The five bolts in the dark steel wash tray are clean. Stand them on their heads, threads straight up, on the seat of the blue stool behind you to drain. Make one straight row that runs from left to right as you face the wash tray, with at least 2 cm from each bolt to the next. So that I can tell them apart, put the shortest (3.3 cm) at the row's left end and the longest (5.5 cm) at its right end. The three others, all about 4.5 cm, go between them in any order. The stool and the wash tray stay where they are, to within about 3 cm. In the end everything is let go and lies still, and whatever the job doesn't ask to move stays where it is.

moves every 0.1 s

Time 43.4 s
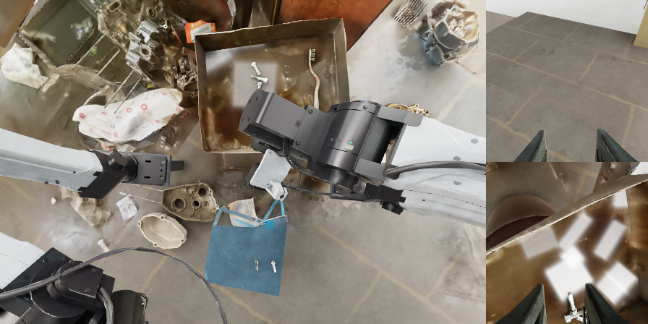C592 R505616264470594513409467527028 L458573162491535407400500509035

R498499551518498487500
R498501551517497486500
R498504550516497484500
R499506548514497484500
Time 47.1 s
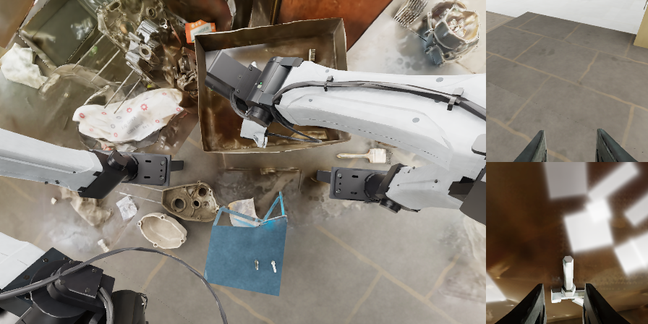C592 R505633292502593536401496516028 L458573162491535407400500509035

R497510498
R495506499499500499500
R494505500500500499500
R493506500500500499500
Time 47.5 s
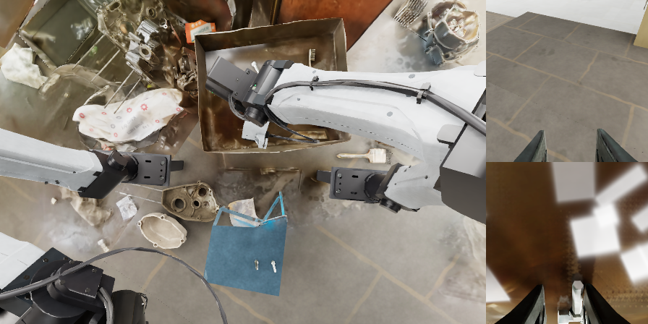C592 R507638291507594534401501516028 L458573162491535407400500509035

R492504501500500500500
R492504500
R493504499
R493504498
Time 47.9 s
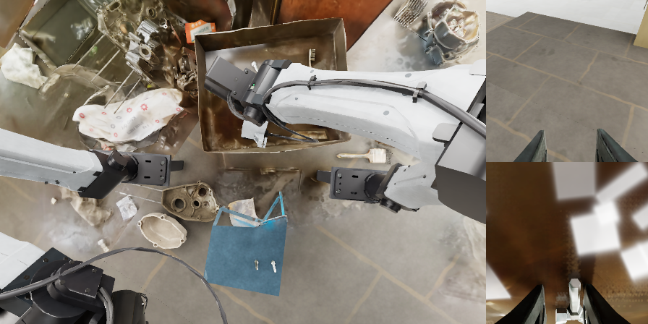C592 R506638292507593535401501517028 L458573162491535407400500509035

R493504498
R493504497
R493504497
R495504497498500500472
R497504497498500500472
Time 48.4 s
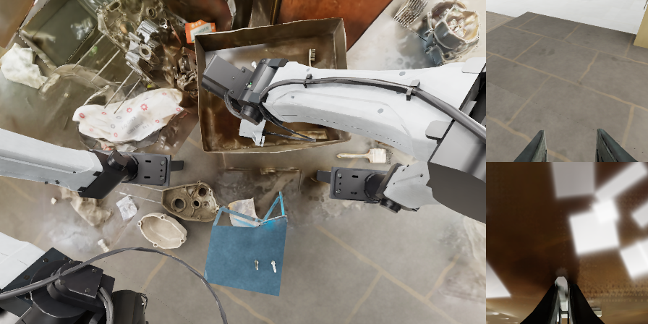C592 R505638293507593536401501517009 L458573162491535407400500509035

R499504496498500500492
R500504496498500500491
R500504495498500500491
R500503496
R500503496
R500503496
R500504496
R500503496
R500503496
R500503496
R500503496
R500504496
R500504496
R500503496
R500503496
R500503496
R500504496
R500503496
R500489498500501504491
R500474500502501508491
R499461497502501507491
R497448494502501507491
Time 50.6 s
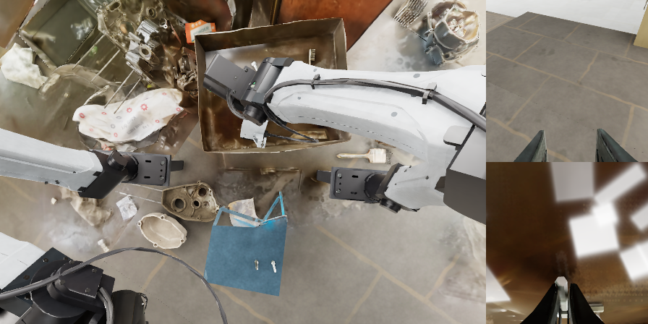C592 R506636291506594534401500517009 L458573162491535407400500509035

R492443489504501507491
R483442484506500509491
R480447476507500509491
R482453472506501509491
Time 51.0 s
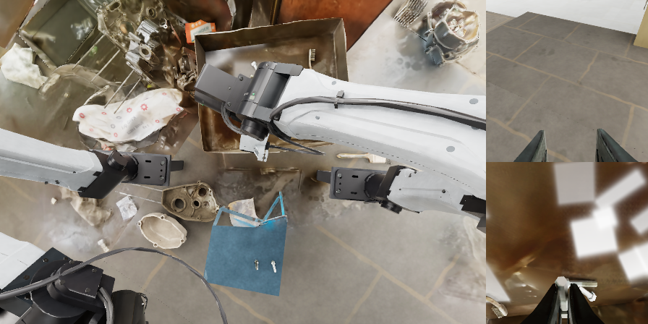C592 R506626283507594532401502516009 L458573162491535407400500509035

R483459470505503510491
R484462469504503511491
R484466467499504514491
R484469464494503517491
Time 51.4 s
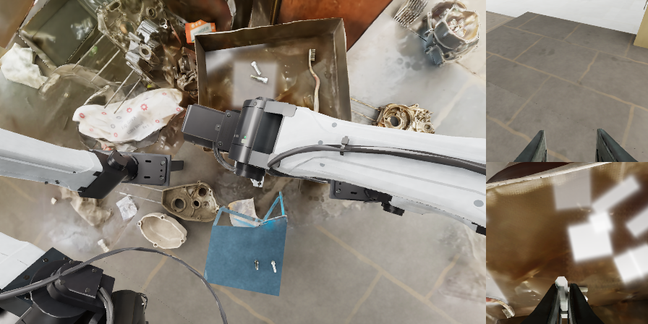C592 R502620270504595531401499516009 L458573162491535407400500509035

R484472461489503518491
R486476457485502517491
R488482454483502516491
R491487452482501514491
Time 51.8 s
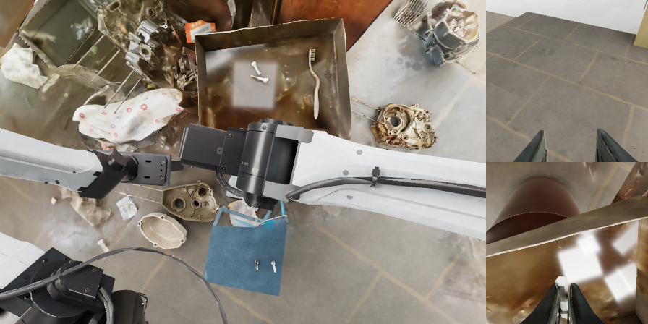C592 R498617257492598516402489518009 L458573162491535407400500509035

R492490451481500513491
R492491451481500513491
R492491450480500513491
R493492450479500512491
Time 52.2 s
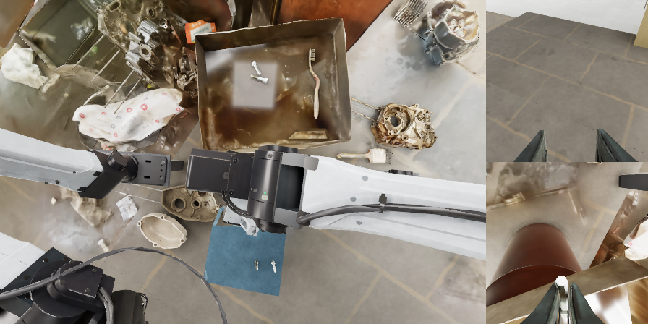C592 R494619242482598497404483520009 L458573162491535407400500509035

R493493450479499511491
R494494450478499509491
R495494450478499508491
R495495450478498508491
